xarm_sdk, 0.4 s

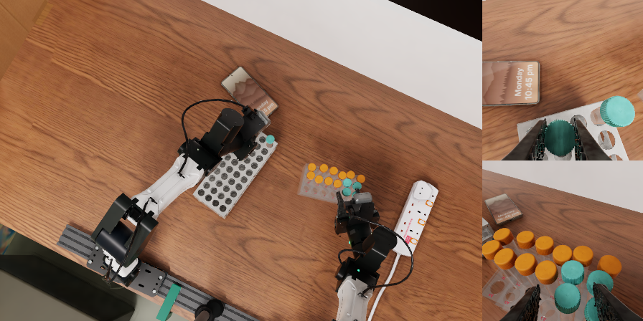R 417 -181 137, 76 53 -38, 57 -82 0, 38. L 465 99 131, 62 -35 -70, -43 -90 7, 21. Camera 159 -11 1470, 16 8 -98, 44 -90 0
right.set_servo_cartesian([417.0, -181.2, 136.9, -179.4, -67.4, 34.1])
right.set_gripper_position(365)
left.set_servo_cartesian([464.8, 99.1, 130.9, 174.1, -45.3, -21.4])
left.set_gripper_position(199)

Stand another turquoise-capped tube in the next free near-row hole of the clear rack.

right.set_servo_cartesian([420.7, -182.1, 155.1, -181.2, -68.3, 35.3])
right.set_gripper_position(368)
left.set_servo_cartesian([471.6, 97.7, 152.4, 174.5, -47.1, -21.7])
left.set_gripper_position(151)
